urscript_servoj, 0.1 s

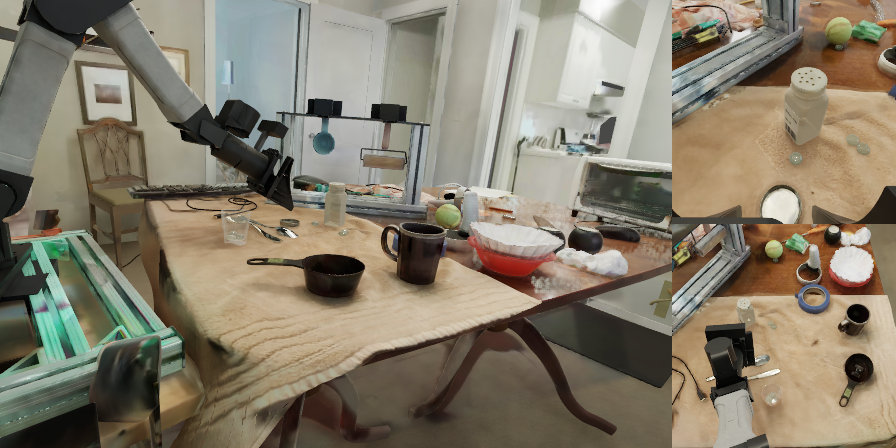R joints 20 111 61 20 11 8, 486 151 55, 87 12 -48, 12 -99 -2, 62. Camera 204 -655 232, 45 86 -25, 89 -45 8
servoj([0.3539, 1.9376, 1.0731, 0.3500, 0.1930, 0.1322])
rq_move(40)

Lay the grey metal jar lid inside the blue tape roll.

servoj([0.3575, 1.9711, 1.0715, 0.4361, 0.2084, 0.1290])
rq_move(41)
